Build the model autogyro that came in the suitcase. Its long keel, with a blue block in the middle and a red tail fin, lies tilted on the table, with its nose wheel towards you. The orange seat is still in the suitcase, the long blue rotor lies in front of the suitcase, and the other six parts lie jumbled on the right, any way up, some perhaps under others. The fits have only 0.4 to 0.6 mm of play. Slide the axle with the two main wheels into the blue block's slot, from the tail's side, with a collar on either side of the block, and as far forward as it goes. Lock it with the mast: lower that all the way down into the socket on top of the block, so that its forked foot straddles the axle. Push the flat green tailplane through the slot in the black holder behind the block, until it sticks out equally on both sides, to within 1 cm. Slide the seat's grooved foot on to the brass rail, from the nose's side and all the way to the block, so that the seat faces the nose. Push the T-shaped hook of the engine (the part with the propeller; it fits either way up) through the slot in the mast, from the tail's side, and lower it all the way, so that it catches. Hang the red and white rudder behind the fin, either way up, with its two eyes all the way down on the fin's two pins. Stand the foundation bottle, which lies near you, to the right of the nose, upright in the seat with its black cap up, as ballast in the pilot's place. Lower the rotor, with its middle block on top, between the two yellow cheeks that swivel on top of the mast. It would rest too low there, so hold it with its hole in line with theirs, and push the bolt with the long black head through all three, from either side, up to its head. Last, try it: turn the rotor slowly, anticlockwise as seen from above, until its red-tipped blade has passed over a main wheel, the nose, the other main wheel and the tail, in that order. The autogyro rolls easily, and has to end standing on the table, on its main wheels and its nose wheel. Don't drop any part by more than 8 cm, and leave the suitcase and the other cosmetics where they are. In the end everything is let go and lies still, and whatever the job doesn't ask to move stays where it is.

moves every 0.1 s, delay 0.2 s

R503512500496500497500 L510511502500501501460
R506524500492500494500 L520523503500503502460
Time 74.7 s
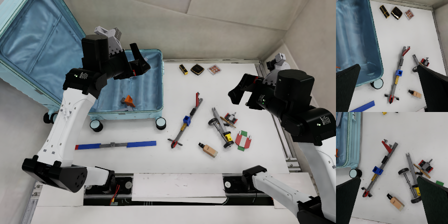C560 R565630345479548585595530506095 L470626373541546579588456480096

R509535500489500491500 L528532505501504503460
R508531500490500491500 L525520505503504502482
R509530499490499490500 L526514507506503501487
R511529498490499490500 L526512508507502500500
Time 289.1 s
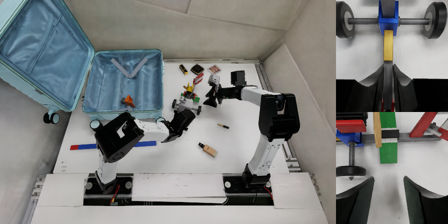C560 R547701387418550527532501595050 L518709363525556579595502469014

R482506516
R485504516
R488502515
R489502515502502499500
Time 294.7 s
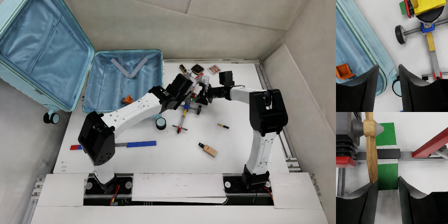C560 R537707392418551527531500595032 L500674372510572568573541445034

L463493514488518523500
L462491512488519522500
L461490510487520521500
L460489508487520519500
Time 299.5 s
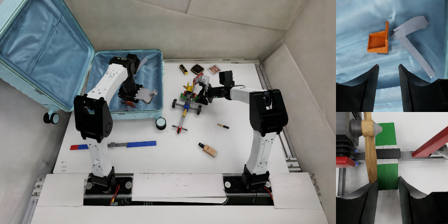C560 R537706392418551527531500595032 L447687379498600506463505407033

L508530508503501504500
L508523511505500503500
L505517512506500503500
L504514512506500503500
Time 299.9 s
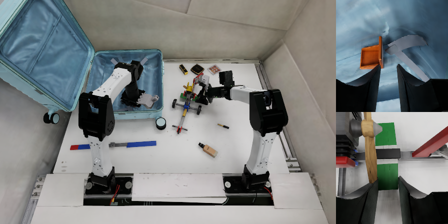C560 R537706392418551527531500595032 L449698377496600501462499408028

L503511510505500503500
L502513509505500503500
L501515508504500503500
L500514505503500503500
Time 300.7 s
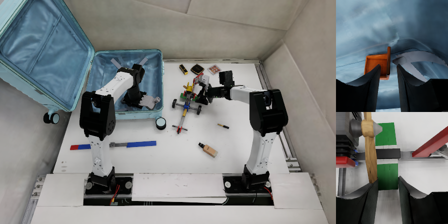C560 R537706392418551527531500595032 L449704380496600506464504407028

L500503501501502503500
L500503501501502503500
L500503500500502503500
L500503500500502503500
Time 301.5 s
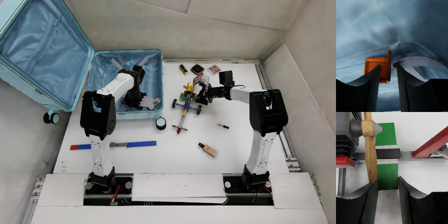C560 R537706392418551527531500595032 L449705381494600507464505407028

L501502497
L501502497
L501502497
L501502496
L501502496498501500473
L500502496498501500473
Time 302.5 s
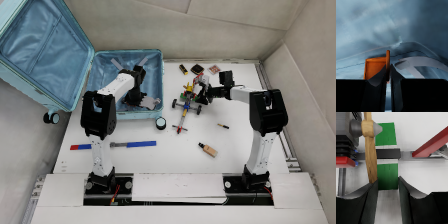C560 R537706392418551527531500595032 L449705381494600508464505407005

L500497497
L500493497
L500484497
L500475497
L500464497
L500454498
L500459499
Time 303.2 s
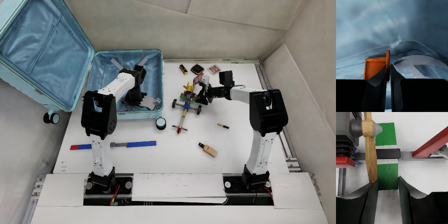C560 R537706392418551527531500595032 L449703381492600506462502407005

L499469499501498498496
L498478502503497497496
L498480507505496497496
L498480507505497497496
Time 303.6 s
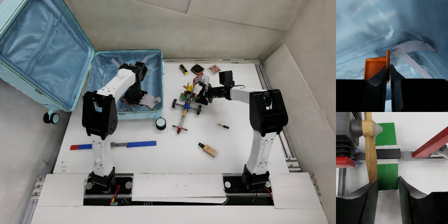C560 R537706392418551527531500595032 L449698379491600502460498408005

L498480507506497497496
L499482509506497496496
L500484510507497496496
L501485510507497496496
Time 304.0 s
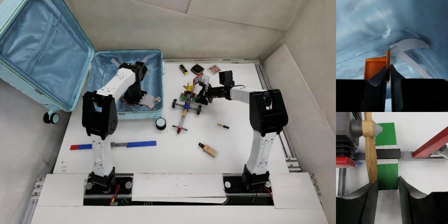C560 R537706392418551527531500595032 L449697378490600500460496408005

L501489507506498497496
L500492505504498498496
L500497505503498498496
L500500504
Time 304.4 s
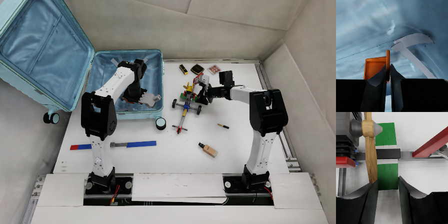C560 R537706392418551527531500595032 L450693379492600504461501408005

L501502504
L501502503
L501502501
L501502501
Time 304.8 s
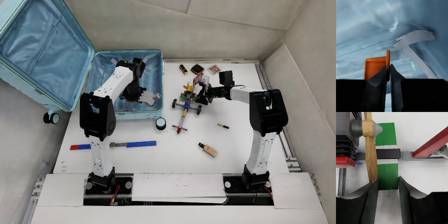C560 R537706392418551527531500595032 L450693380494600506462503408005

L500502500
L500502499
L500502499
L500502499
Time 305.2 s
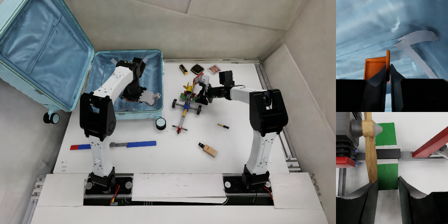C560 R537706392418551527531500595032 L450693380494600506462504408005

L500502499
L500502499
L500502499
L500502499
L499502503504494502496
L498503507508488502496
L496503510512482503496
L492503511514478504496
L492499512516476504496
L493496512518476503496
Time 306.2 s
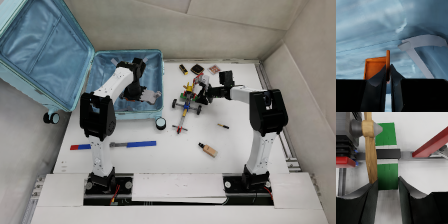C560 R537706392418551527531500595032 L449695382492599512475509404005

L494493513519476502496
L495492513520476501496
L496491513520476500496
L496492513521476500496
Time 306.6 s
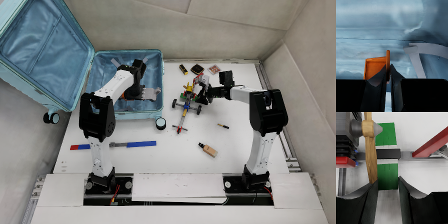C560 R537706392418551527531500595032 L447695385487597522496522402005

L497492512521476499496
L497492513521476499496
L498490513522476498496
L498490513522476497496
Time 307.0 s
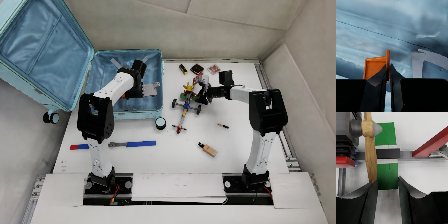C560 R537706392418551527531500595032 L446696388483593533517536408005

L498489512523476496496
L498488513523476495496
L498487513523476495496
L499487513524476494496
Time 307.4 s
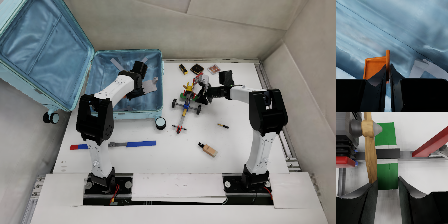C560 R537706392418551527531500595032 L445695390478588542538548420005

L499487512524477494496
L499487512524477493496
L500485512525477492496
L500484513525477492496
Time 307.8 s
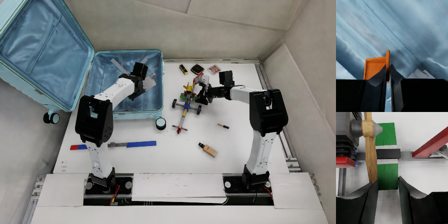C560 R537706392418551527531500595032 L445695392474582551555556438005

L500484512525478491496
L500484512526478491496
L500484512526478490496
L500483512526478490496
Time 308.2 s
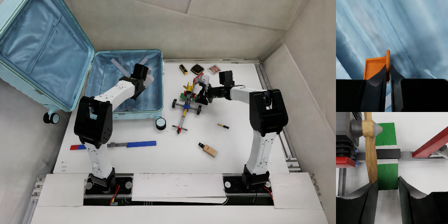C560 R537706392418551527531500595032 L445694393470575559570559460005

L501481512526478489496
L500480511527479488496
L500480510527479488496
L500479510527479488496
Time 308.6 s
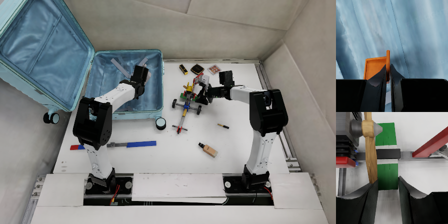C560 R537706392418551527531500595032 L445694395466569564580557481005

L500478511527479487496
L500478510527480487496
L499478509527480486496
L499477508528480486496
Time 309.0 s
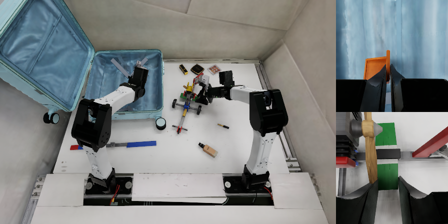C560 R537706392418551527531500595032 L445692397462560570588547507005

L500476509528481485496
L500476508528481485496
L500476507528482485496
L499476507528482485496
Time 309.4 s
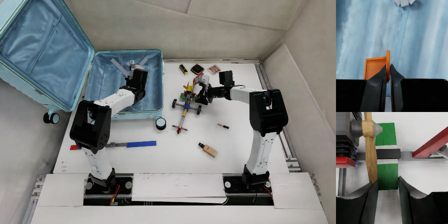C560 R537706392418551527531500595032 L445690398458552574590532528005

L498481505525484487496
L498485505523485488496
L498489504519488491496
L498492503515491494496
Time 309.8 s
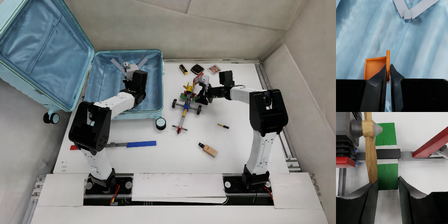C560 R537706392418551527531500595032 L445688399455545577589515544005

L499495503512493496496
L499498502510494498496
L498500501509495499496
L498501500507495500496
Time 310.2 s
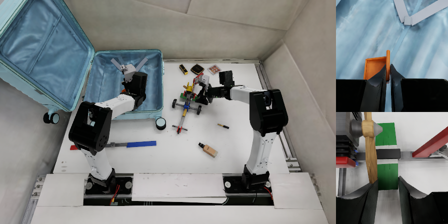C560 R537706392418551527531500595032 L445688399454541578587506549005

L498501500506496500496
L499499501505496501496
L499499500505496501496
L498500500504496501496
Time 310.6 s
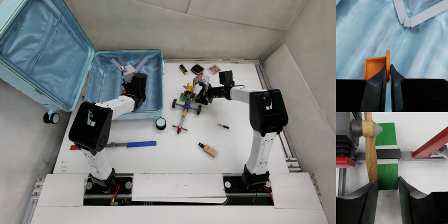C560 R537706392418551527531500595032 L445688399453540579587504549005

L498500499504496501496
L498501499503497501496
L499502500502497501496
L499502500
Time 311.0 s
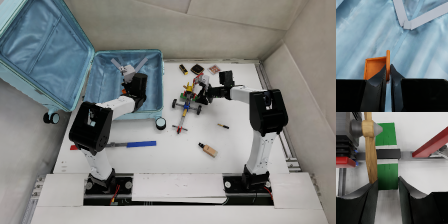C560 R537706392418551527531500595032 L445688399452537579586502551005

L499503500
L500502500
hold
hold
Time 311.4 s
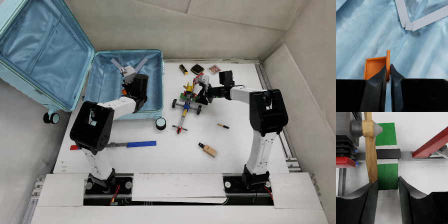C560 R537706392418551527531500595032 L445688399450535579585502553005

hold
L500505500
L500509500
L500511500
L500512500500501501496
L500511500
L501509501
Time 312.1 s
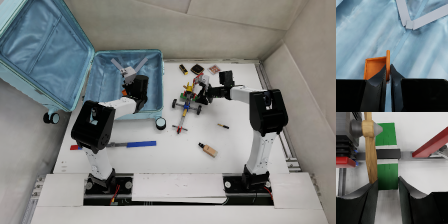C560 R537706392418551527531500595032 L445690399450536579585503553005

L501508501
L501506501
L500506499
L500506498
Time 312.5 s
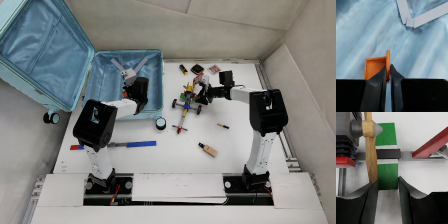C560 R537706392418551527531500595032 L445693400449535579584501553005

L500506498497501501496
L500506498497502501496
L500506498497501502496
L500506498497502502496
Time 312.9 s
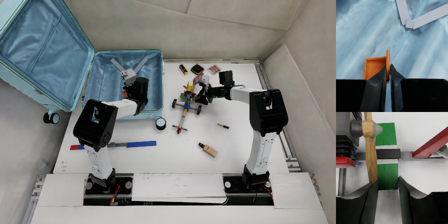C560 R537706392418551527531500595032 L445693400449534579584500554005

L500506498497501501496
L500505498497501501496
L500505498
L500505498
L500505498
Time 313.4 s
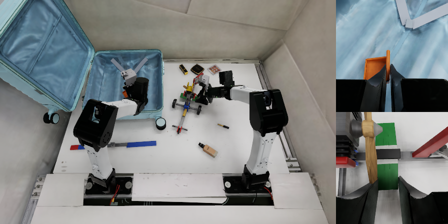C560 R537706392418551527531500595032 L445693400449534579585501553005

L500505498
L500505498
L500504499498501501514
L499503499499500500513
L499503499499500501512
L500496501
L503478500504499498500
L506464497505499498500
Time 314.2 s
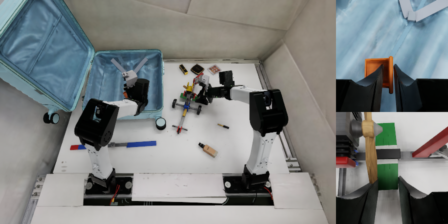C560 R537706392418551527531500595032 L444696399450537578585506552017

L510446491505499498500
L512429486506499497500
L510429493510498496500
L505437501513496495500
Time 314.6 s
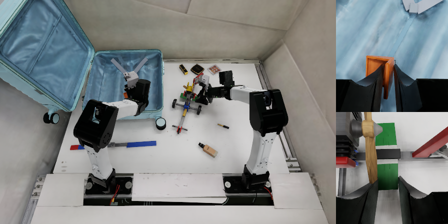C560 R537706392418551527531500595032 L447695394451542576586512549017

L500455505513495495500
L498468506510495496500
L498469507511495496500
L499468508512495495500
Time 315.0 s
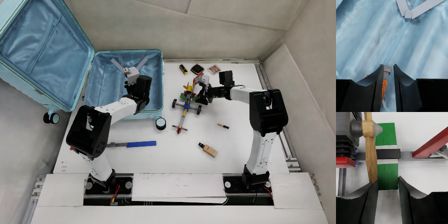C560 R537706392418551527531500595032 L448687393452541577587511548017

L500468508512496495500
L500471507511497496500
L501478506508498497500
L501488505505499498500
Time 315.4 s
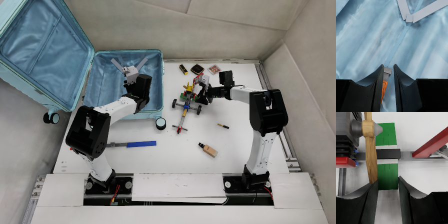C560 R537706392418551527531500595032 L448682394450537578585506552017

L502498503
L501504501
L501505500
L501505499
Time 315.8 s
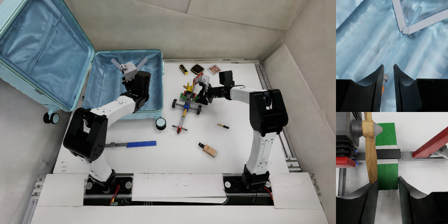C560 R537706392418551527531500595032 L448677395449534579585501553017

L501506499
L501506499
L501505499
L500505499
L500505499
L501505499
L501505499498501501540
L500505499498501501540
L500505499499501501540
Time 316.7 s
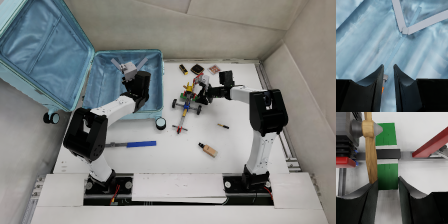C560 R537706392418551527531500595032 L448677395449534579585501553028

L500505499499500500540
L500505499499500500536
L500505499499500500521
L500505499
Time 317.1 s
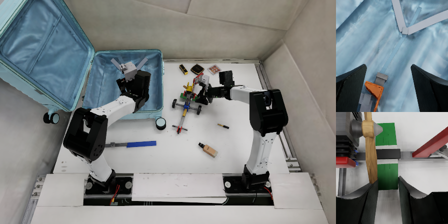C560 R537706392418551527531500595032 L448677395449534579585501553084

L500504499
L500503499
hold
hold
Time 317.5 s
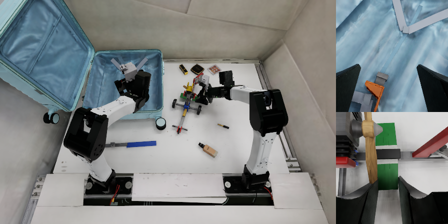C560 R537706392418551527531500595032 L448678395449534579585502553095

hold
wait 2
L501506499494503500460
L502512498487506499460
L503517495481509499460
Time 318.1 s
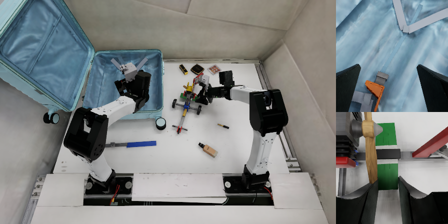C560 R537706392418551527531500595032 L448679395450535579585502553085

L502518494478510498470
L503514492478510496475
L500513489477509495487
L500513484476508495500
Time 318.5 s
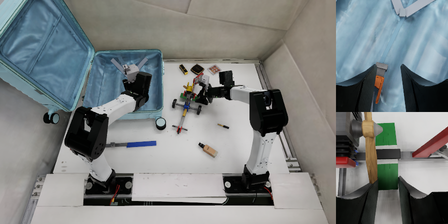C560 R537706392418551527531500595032 L451685393459550576590509543028

L501513481476508494500
L501511476476507494500
L501510473475506493500
L500506472476505493500
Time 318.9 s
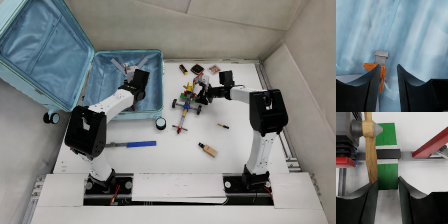C560 R537706392418551527531500595032 L452689389467565568593512534028

L499504474478504493500
L498501476482502493500
L498499479485501494500
L498497483488500495500
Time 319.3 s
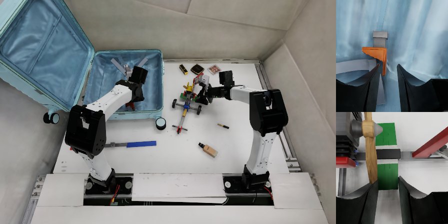C560 R537706392418551527531500595032 L453693381476581553596512525028

L498495486490500496500
L498494489491499496500
L497493489492499496500
L497493490492499496500
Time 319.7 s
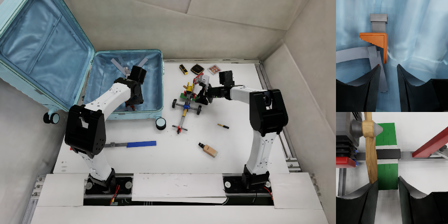C560 R537706392418551527531500595032 L454694376480587545597511521028

L496493492494499497500
L496492496496498498500
L496492499
L496491501
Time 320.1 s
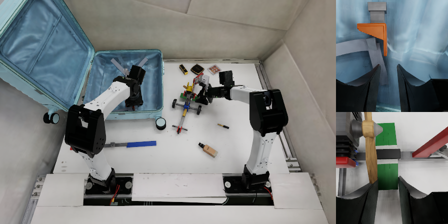C560 R537706392418551527531500595032 L454694373483590539597510520028

L495491502
L495491503
L496492503
L497496501
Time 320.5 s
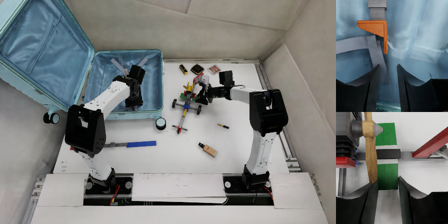C560 R537706392418551527531500595032 L454693373483591538597509521028

hold
hold
hold
hold
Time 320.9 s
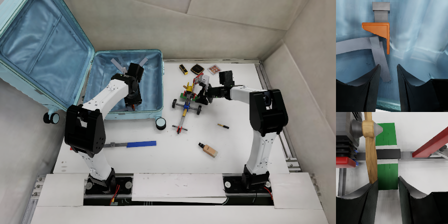C560 R537706392418551527531500595032 L453692373483591538597509522028

hold
L498509504
L496517507500500501500
L495521508
L496523508500501502500
L497521506
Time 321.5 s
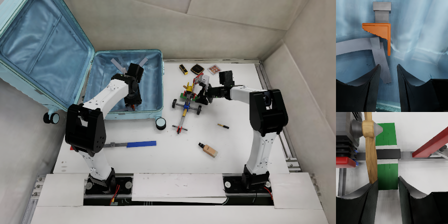C560 R537706392418551527531500595032 L453694374482591537597510523028

L497519504
L497517503
L496514502
L497513501
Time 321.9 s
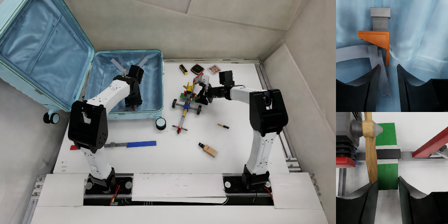C560 R537706392418551527531500595032 L452698376482591536597510523028

L497514501
L497516500
L496516500
L496513500
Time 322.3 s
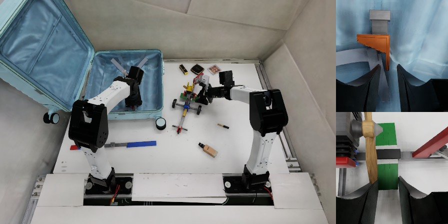C560 R537706392418551527531500595032 L452701377482591537597510523028

L497509500
L498507499
L498506499
L498507498
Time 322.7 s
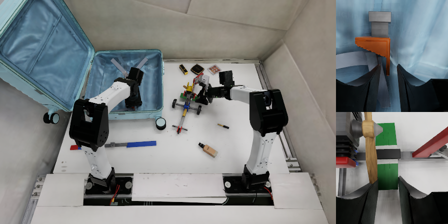C560 R537706392418551527531500595032 L451702377482591537597510524028

L498506498
L499503499
L499502498
L499502497
